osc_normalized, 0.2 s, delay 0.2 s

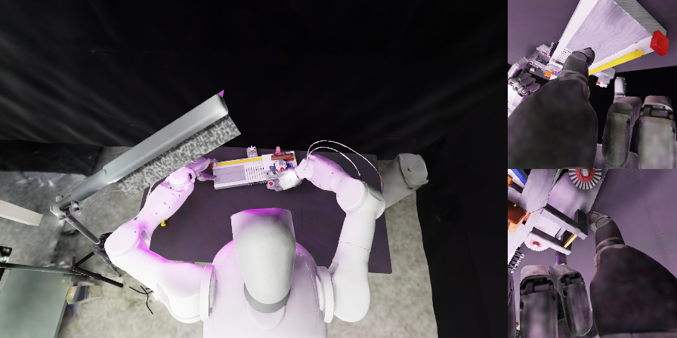R 475 -109 49, 24 6 -97, 15 -99 -2, 57, tips -51 -63 200, -49 -132 201, -26 -79 97, -5 -80 91, 14 -85 82. L 522 233 104, 10 -38 -92, 99 0 11, 47, tips -47 75 195, -46 132 195, -22 83 95, -3 85 90, 15 90 78. Camera 7 29 1301, 40 1 -91, 1 -100 -1

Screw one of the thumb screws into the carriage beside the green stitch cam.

[0.000, 0.000, 0.000, 0.000, 0.000, 0.000, -0.23, 0.000, 0.000, 0.000, 0.000, 0.000, 0.000, 0.000, 0.000, 0.000, 0.000, 0.000, 0.000, 0.000, 0.000, 0.000, 0.141, 0.260, -0.131, -0.070, 0.020, 0.234, -0.01, 0.000, 0.000, 0.000, 0.000, 0.000, 0.000, 0.000, 0.000, 0.000, 0.000, 0.000, 0.000, 0.000, 0.000, 0.000]
